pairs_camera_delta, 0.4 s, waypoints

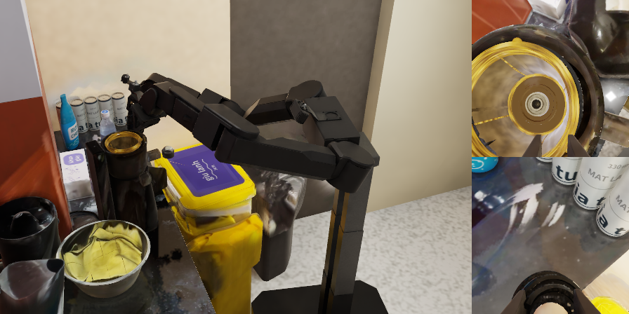R -429 -207 2243, -64 49 59, 29 -56 78, 29. L -305 -92 1715, -51 56 65, 65 -25 72, 16. Base. Camera 1262, 0 -83 -56

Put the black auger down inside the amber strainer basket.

R: position x=+27 y=-18 z=-80 rotation rx=-0.2 ry=-4.7 rz=-2.5 grip=-29 | L: position x=+33 y=-11 z=-75 rotation rx=+6.4 ry=-3.8 rz=-1.8 grip=+11 | base forward=+0 left=+0 turn_left=+0.0
